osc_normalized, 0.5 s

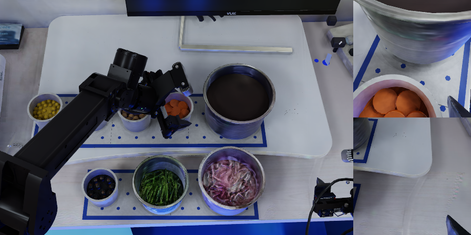R 274 -328 132, 76 6 -65, 7 -100 -1, 87. L 488 -26 56, 20 -72 -66, -96 -29 3, 87. Camera -2 -2 857, 50 -2 -86, -2 -100 1

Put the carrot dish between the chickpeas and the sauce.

[0.000, 0.000, 0.000, 0.000, 0.000, 0.000, -1.00, -0.180, 0.302, 0.183, 0.006, -0.007, 0.215, -1.00]
